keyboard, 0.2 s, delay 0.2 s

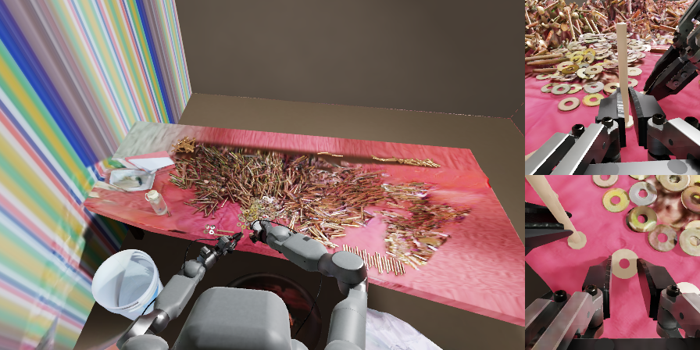R -17 1276 702, -35 81 47, 80 0 61, 24. L -70 1252 692, 67 20 72, 73 -1 -68, 7. Camera 1287, 2 76 65, 100 -3 0

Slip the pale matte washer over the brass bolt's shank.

R> a3 r47 i3 j2 x24 L> x7
